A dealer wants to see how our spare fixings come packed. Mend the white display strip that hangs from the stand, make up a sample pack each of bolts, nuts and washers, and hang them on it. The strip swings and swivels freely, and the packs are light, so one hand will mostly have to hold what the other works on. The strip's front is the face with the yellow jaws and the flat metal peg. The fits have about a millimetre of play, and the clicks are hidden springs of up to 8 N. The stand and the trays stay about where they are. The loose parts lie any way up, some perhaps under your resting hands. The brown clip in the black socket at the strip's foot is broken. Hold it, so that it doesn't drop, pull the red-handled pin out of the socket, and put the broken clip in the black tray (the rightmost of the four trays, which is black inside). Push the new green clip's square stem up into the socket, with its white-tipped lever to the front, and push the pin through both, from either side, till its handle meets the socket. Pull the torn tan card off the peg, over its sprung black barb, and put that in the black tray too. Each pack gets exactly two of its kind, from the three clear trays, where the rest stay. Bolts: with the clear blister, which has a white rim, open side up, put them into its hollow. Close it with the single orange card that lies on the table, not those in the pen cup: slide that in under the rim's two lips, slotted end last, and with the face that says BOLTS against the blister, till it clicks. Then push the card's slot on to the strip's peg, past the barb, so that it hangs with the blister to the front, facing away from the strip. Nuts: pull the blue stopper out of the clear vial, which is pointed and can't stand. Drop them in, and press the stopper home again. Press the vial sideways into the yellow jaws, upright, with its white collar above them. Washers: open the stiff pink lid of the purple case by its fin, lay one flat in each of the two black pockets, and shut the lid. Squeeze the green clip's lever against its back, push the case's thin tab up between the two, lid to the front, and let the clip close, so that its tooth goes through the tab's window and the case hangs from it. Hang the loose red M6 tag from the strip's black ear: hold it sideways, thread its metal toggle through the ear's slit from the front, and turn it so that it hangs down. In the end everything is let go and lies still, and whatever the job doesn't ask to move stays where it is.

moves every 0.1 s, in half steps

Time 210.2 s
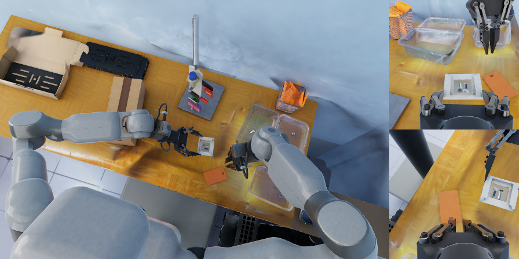C573 R532798303469595493476500597015e582665243 L509800323577564491488500401074e366741318

R520554478498484505500
R512538485498488505500
R511530490499492503500
R507518496e505518502
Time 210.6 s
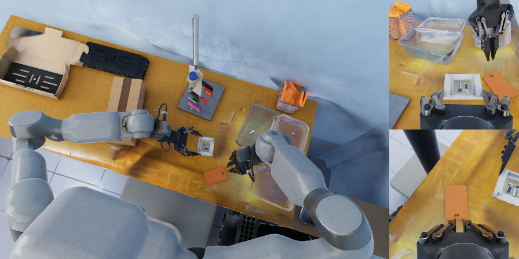C573 R534805300467594489469500595015e582669246 L509800323577564491488500401074e366741318

R505510496498496501500e504514501
R502504499
hold
hold
